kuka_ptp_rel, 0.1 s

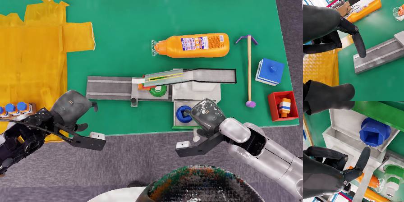R joints -17 -35 54 -107 50 23 13, 300 -133 72, 14 19 -97, 79 57 23, 62, tips 25 106 138, 36 142 157, 23 95 76, -2 102 77, -25 106 74. L joints -20 50 -45 -115 -32 -28 9, 309 205 133, 0 -16 -99, -85 52 -9, 46, tips 48 -118 122, 49 -138 149, 20 -97 66, 0 -104 68, -17 -108 66. Camera 145 9 985, 24 0 -97, -1 -100 0

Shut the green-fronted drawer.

R: PTP_REL {A1 6.88, A2 0.61, A3 -1.90, A4 -3.13, A5 0.26, A6 -3.85, A7 8.04}
R: GRIP(50.7)
R: SET_thumb({thumb_x 0.2, thumb_y 3.1, thumb_z -2.9})
R: SET_index({index_x -0.2, index_y -1.9, index_z -0.4})
L: GRIP(49.6)
